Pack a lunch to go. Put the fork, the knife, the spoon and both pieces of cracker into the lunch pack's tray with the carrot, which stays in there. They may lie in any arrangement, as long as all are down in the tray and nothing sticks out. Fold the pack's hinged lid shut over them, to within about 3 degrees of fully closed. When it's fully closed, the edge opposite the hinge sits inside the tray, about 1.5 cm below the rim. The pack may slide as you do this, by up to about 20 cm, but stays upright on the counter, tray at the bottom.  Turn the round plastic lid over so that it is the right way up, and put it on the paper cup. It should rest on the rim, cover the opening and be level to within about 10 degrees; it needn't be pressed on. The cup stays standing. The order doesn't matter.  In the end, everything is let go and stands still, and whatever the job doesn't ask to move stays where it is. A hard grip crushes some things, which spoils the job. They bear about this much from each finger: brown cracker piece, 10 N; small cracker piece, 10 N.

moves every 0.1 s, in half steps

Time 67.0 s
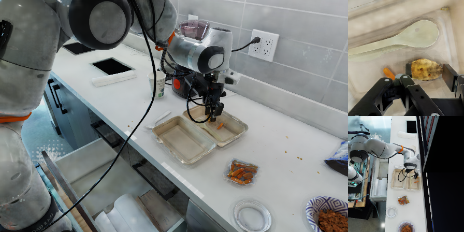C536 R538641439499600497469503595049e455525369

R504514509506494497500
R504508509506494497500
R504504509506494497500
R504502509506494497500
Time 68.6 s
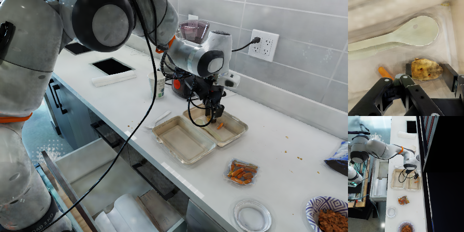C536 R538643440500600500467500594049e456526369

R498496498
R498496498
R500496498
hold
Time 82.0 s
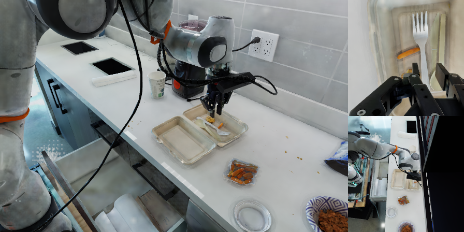C536 R538627427507600498413505451031e450515357

R419470446481506475500
R415490439480506469500
R425500439482506471500
R421502438484508468500
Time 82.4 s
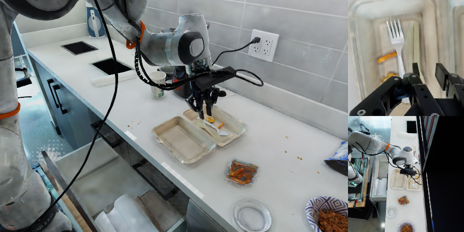C536 R527626420520597488413512452031e439508354

R421498436484508466500
R430496442486508468500
R426494441486508468500
R425492439485508466500
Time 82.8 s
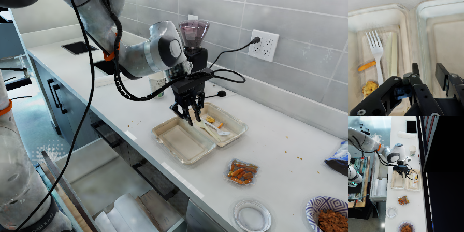C536 R517627412535591478415522452031e430503350

R437492445488508468500
R432490442485508466500
R429488438483508465500
R438486442484508468500
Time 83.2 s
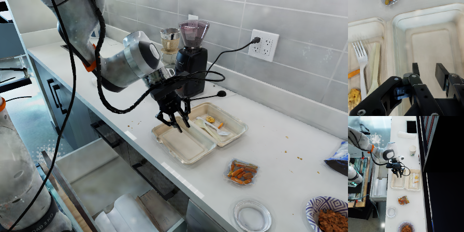C536 R507628405549582471418531452031e423501347

R434484443484508466500
R439482444483510465500
R443482448483508465500
R460482463489506474500
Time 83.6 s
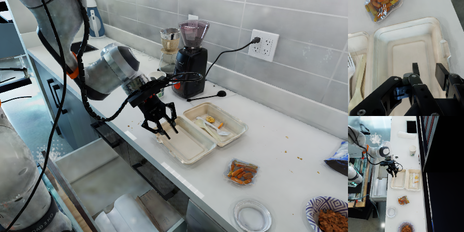C536 R497629397559572463422539451031e418500345

R470480469492506477500
R478478472492506479500
R479480475492506479500
R480482479492504481500
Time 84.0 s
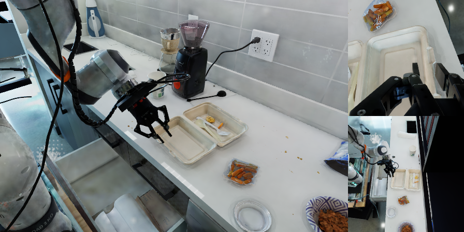C536 R492629393563566459424543451031e416500345

R483482485493504483500
R487480486495502485500
R490480490495502485500
R490480490495502485500
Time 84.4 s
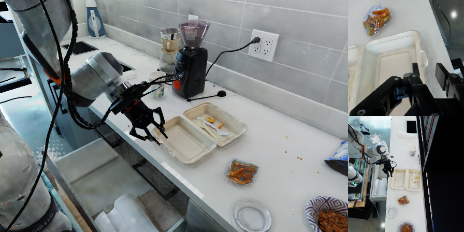C536 R490629391566561457426545450031e415500345

R488482490495504485500
R493482493496502489500
R498482498498502490500
R502482502499502492500
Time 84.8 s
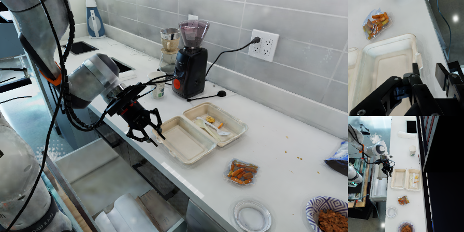C536 R488629389568559456427546450031e414500346

R504482501499502492500
R505482503499502492500
R505482503499502492500
R503484506
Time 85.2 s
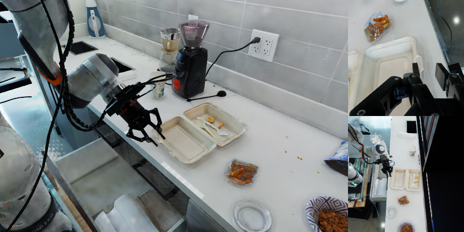C536 R488628389569557455428547450031e414500346

R503488507
R503492507
R503496506
R503500504
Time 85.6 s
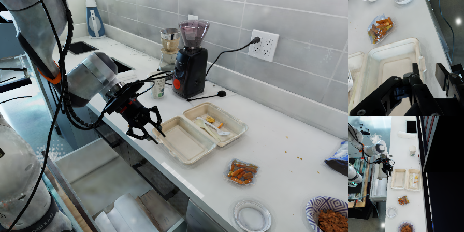C536 R488627390570556455428549450031e414499345

hold
hold
R500504500
R500504500
R500504500
R500504500
R500504500
R500504500
R500504500
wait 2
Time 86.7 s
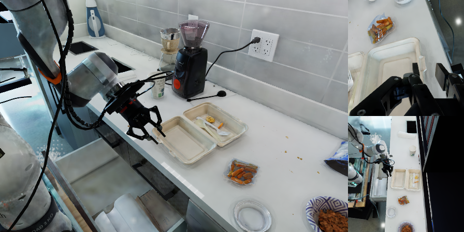C536 R488627390569556455428548450031e414500346

hold
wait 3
R509520504
R518534509
R520540510
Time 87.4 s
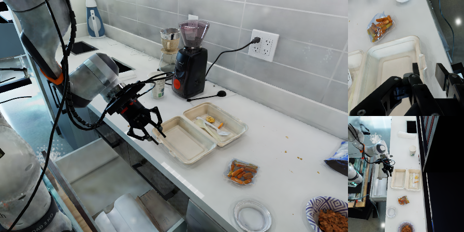C536 R489629390569556455428548449031e416500348

R523544512
R523542512
R521538512
R518534511
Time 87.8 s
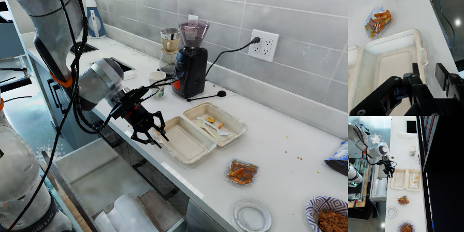C536 R491634392569556454428548449031e421502353

R516528509
R516526509
R514524508
R514524508
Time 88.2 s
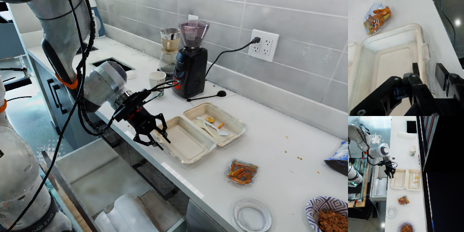C536 R492637393569555454428548449031e423504356

R513522506
R511516506
R509512504
R507508503
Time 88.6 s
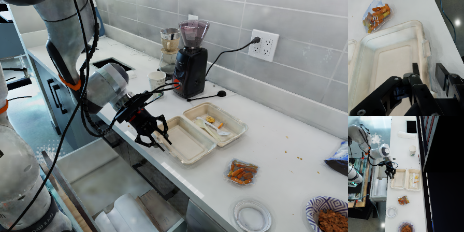C536 R493638393569555453428547450031e425504357

R504506501
R504506501
R504506501
R502506500505498503470
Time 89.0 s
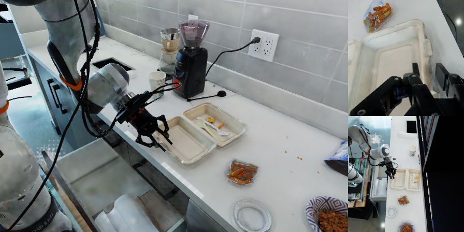C536 R494639393569556454428548450029e425505358

R500504500502498502470
R498500498502498502474
R495498497500498500484
R495498497500500500494
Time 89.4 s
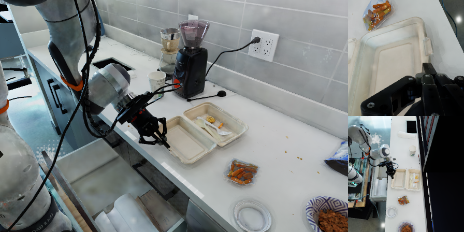C536 R494639394569557455428548450002e426505357

R495498497
R495498497
R495498497
R497496496
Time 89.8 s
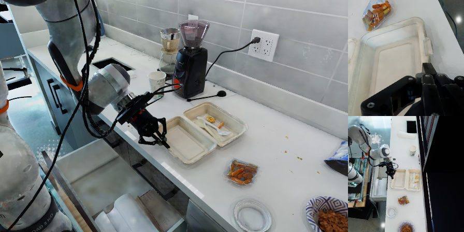C536 R494639393569557455428548450002e425505357

R498496498
R498496498
R498496498
R498496500
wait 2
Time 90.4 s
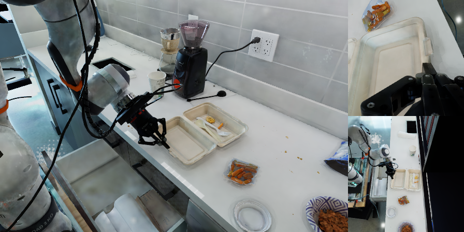C536 R494639393569557455428548450002e425504357

hold
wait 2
R498486500494500509498
R498474498489500516498
R497452496481498530498
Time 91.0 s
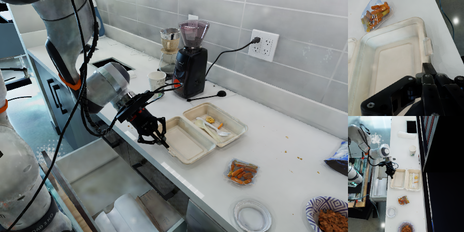C536 R493638393567558454426544449002e424504356

R499436494474498537498
R498426488469496542498
R496422480466496545498
R496424476464494545498
